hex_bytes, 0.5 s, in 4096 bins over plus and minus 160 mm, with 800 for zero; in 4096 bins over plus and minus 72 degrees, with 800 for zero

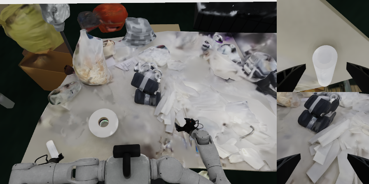R 353 1183 456, -35 58 74, 91 2 41, 89. L -661 1353 207, -35 81 46, -80 -1 -59, 89. Camera 1416, 1 85 53, 100 -1 0

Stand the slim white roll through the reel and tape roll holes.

80080080080080080002180D7F39F28048077FD720
